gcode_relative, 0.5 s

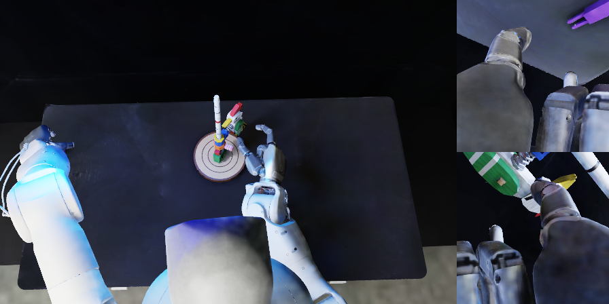R 533 -65 154, 79 55 -27, -57 82 1, 53, tips -53 -63 203, -51 -128 203, -26 -75 100, -5 -78 94, 13 -85 83. L 556 515 73, 25 -13 -96, 46 89 0, 58, tips -50 64 199, -50 131 200, -25 76 99, -4 79 94, 15 84 84. Camera 67 -8 1231, 36 0 -93, -1 -100 -1

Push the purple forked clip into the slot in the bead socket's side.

T1 G91 G1 X0.0 Y0.0 Z0.0 A0.0 B0.0 C0.0 S55.4
T2 G91 G1 X-0.6 Y2.3 Z-7.7 A0.4 B0.7 C-0.1 S59.8
